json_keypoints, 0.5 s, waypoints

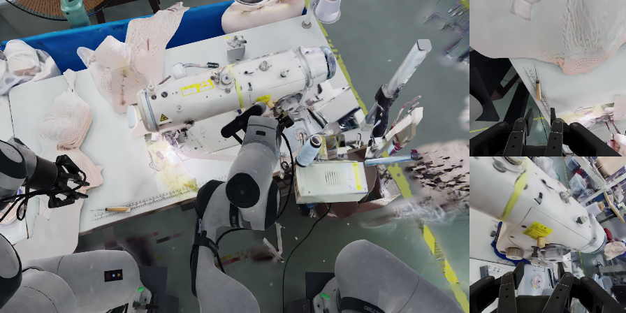R 445 -98 192, 76 -25 -60, 28 -70 65, 57. L 252 399 130, 1 -46 -89, 100 2 0, 31. Camera -45 12 1139, 37 -1 -93, 3 -100 2
{"right": {"points": [353.0, -67.8, 263.4, 433.8, -70.5, 166.6, 455.4, -124.9, 217.1]}, "left": {"points": [250.2, 453.7, 237.2, 276.8, 399.7, 130.4, 226.3, 398.6, 130.3]}}

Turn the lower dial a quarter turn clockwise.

{"right": {"points": [316.6, -43.4, 197.7, 417.6, -58.5, 123.8, 431.8, -94.1, 191.0]}, "left": {"points": [250.1, 453.8, 237.1, 276.7, 399.7, 130.4, 226.3, 398.6, 130.3]}}
